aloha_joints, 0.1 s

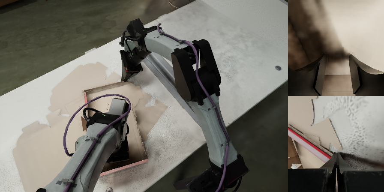R joints -4 143 115 -45 -34 15, 510 -159 16, 28 55 -79, -13 -79 -59, 0. L joints -42 113 74 -55 -9 -111, 252 -5 20, 6 17 -98, 93 -37 -1, 43. Camera 99 -1 685, 39 -25 -89, -54 -84 0
[-0.732, 1.971, 1.291, -0.964, -0.165, -1.929, 0.50, -0.063, 2.503, 2.011, -0.785, -0.594, 0.254, 0.00]

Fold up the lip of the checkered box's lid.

[-0.726, 1.986, 1.289, -0.978, -0.163, -1.925, 0.50, -0.058, 2.421, 1.961, -0.785, -0.602, 0.263, 0.00]
